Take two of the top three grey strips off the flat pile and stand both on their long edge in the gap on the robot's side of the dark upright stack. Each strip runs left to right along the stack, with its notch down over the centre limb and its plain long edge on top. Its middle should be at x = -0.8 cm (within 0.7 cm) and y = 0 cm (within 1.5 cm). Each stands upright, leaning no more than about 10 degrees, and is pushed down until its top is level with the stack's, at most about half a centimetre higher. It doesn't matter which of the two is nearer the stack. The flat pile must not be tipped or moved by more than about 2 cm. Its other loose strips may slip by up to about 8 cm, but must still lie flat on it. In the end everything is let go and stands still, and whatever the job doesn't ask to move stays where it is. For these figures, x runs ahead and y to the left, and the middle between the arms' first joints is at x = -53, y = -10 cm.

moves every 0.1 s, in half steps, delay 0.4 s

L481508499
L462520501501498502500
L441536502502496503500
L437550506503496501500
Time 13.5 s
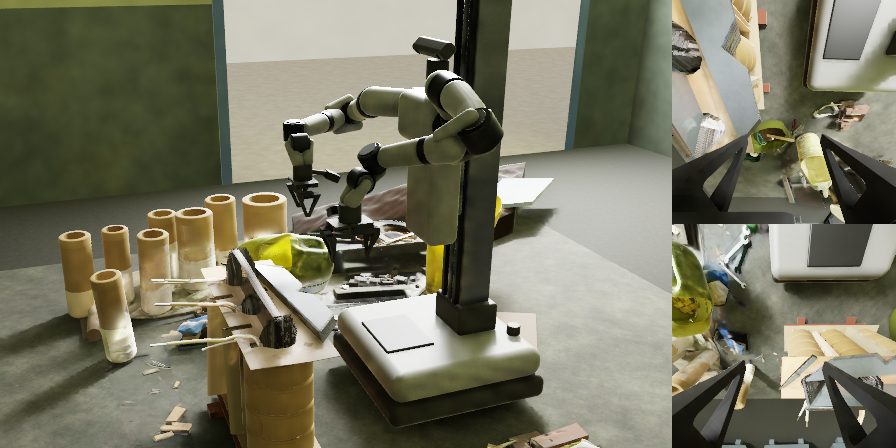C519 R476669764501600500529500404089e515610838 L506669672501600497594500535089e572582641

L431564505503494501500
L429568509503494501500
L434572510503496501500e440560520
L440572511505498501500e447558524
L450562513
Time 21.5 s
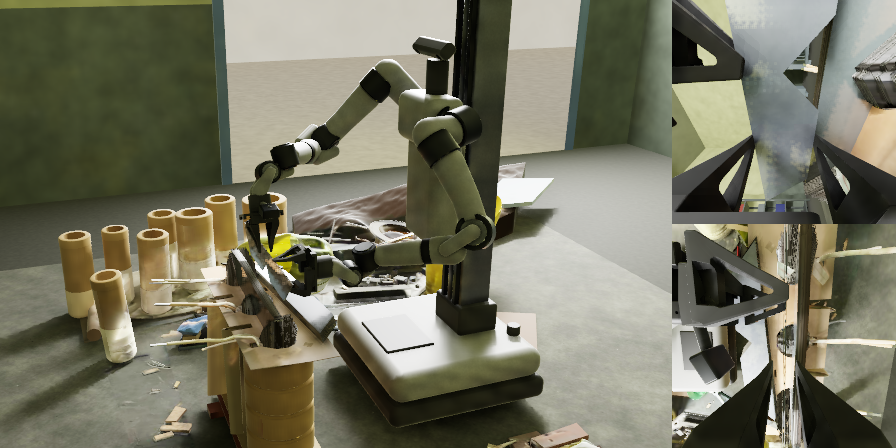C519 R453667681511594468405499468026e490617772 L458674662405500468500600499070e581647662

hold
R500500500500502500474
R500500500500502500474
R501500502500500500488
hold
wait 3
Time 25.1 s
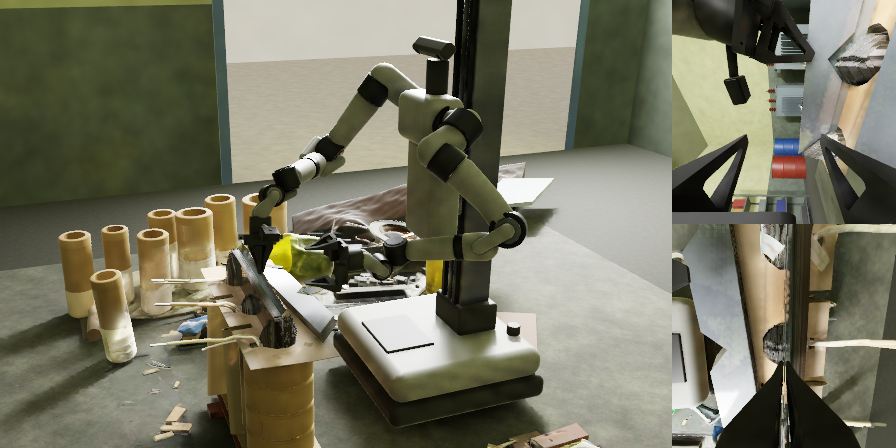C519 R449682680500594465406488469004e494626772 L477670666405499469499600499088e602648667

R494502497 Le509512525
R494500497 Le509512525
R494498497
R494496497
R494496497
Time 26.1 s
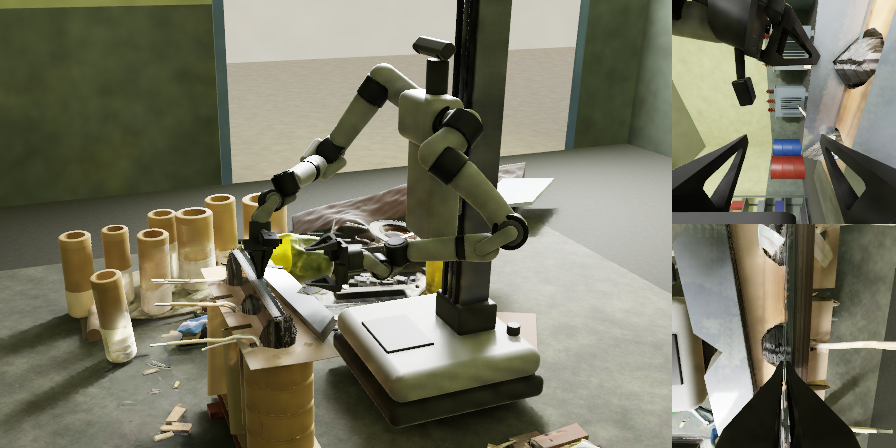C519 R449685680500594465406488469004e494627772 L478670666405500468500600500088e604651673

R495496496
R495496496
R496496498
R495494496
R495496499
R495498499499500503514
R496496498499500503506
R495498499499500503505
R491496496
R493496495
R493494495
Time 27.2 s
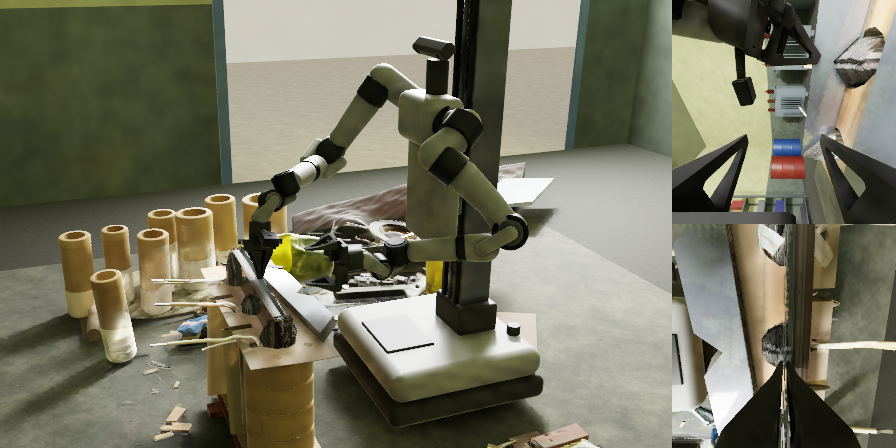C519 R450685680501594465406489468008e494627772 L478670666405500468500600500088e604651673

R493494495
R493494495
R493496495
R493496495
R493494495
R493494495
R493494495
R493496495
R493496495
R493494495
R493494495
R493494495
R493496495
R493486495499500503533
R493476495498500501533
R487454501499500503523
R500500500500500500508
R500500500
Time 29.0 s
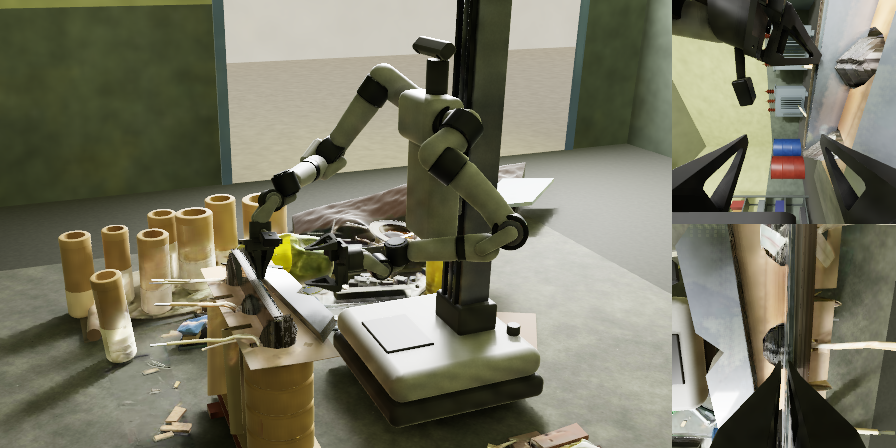C519 R451685680503594466406492468016e494626772 L478670666405500468500600500088e604651673

R515512503
R515514505
R507508505
R508508507
R507500508
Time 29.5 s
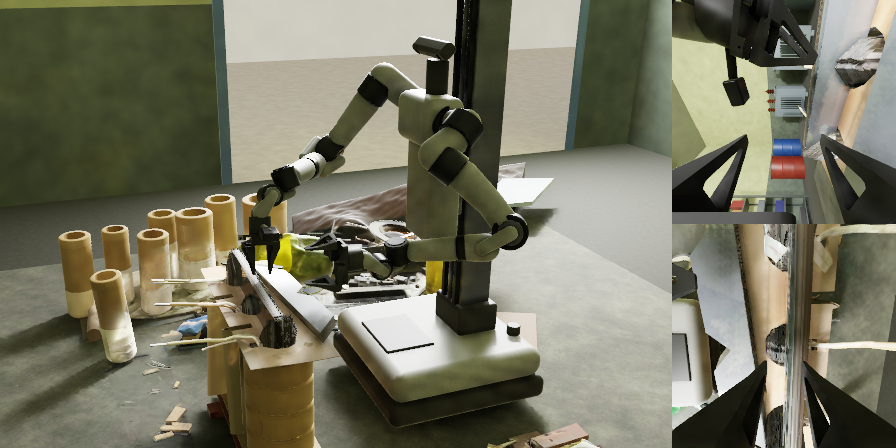C519 R451682680504594465406492468040e494625772 L478670666405500468500600500088e604651673

R508490507501500495500
R510470513503500494500
R508456523505500493500
R507440537503500494500
R510438550503500494500
R510444561505500493500
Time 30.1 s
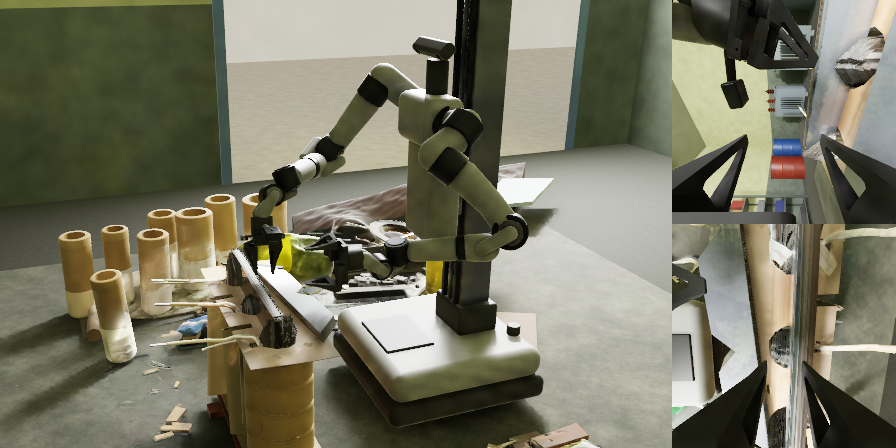C519 R453680680506594466406494468040e493624773 L478670666405500468500600500088e604651673

R510450561505502493500
R509464548503502494500
R505474536
R506490522
R504498511e495486507
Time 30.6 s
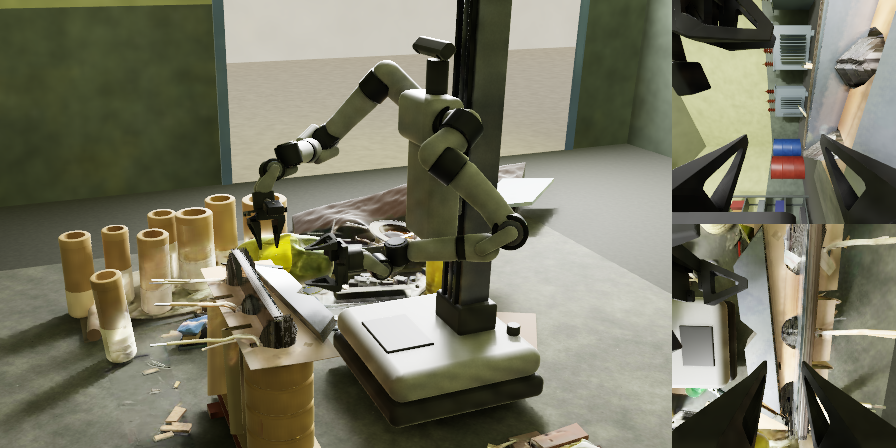C519 R455665690510594467406499467040e490618781 L478670666405500468500600500088e604651673

R505504504e497488502
R499502505
R501506506
R503508505
R503506505
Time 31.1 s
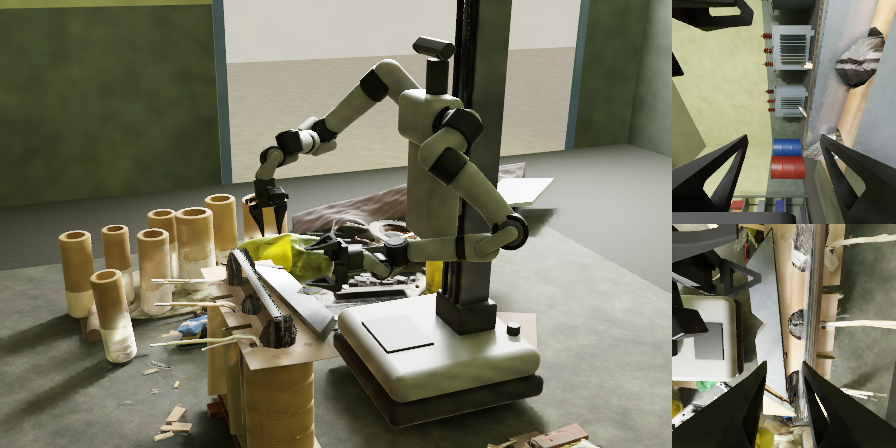C519 R456660693512594467406500467040e489615787 L478670666405500468500600500088e604651673

R502504503
hold
hold
hold
hold
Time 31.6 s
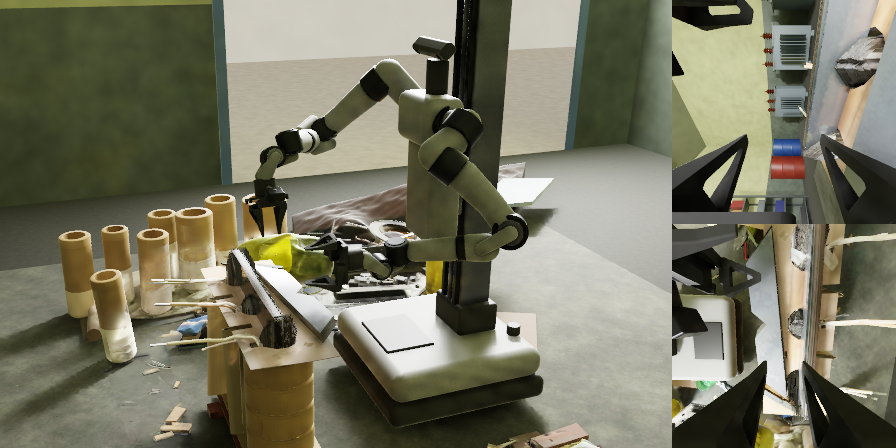C519 R456661694512594468405501467040e489615787 L478670666405500468500600500088e604651673

hold
hold
hold
hold
hold
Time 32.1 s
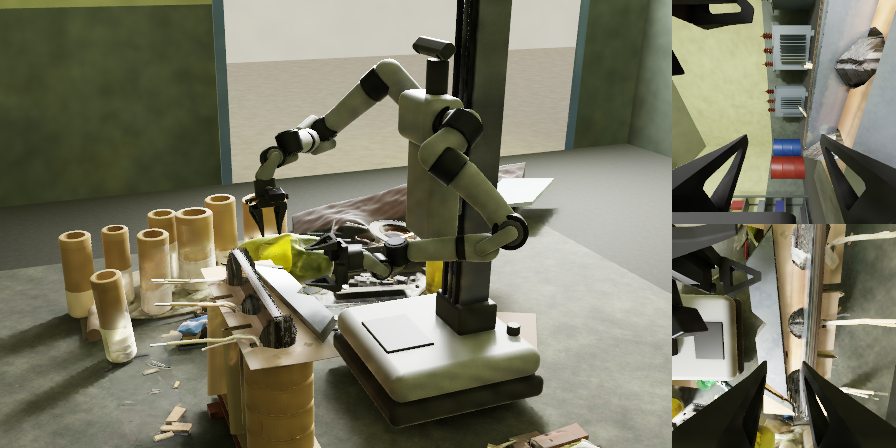C519 R456661694512594468405501467040e489615787 L478670666405500468500600500088e604651673

hold
hold
hold
hold
hold
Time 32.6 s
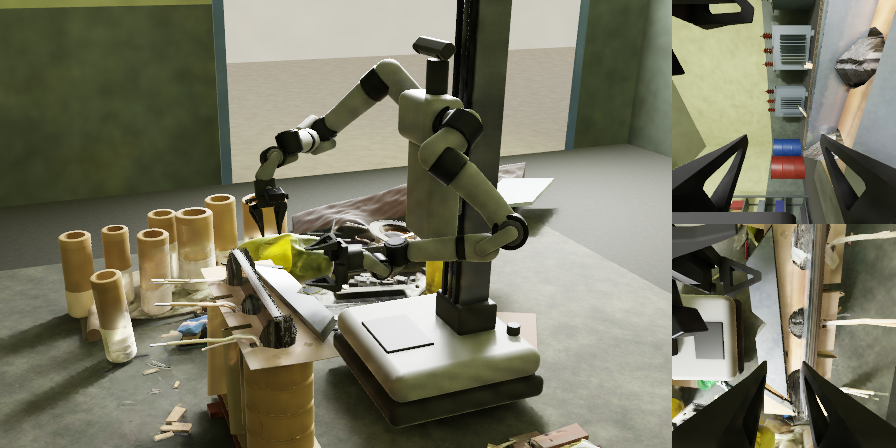C519 R456661694512594468405501467040e489615787 L478670666405500468500600500088e604651673

done
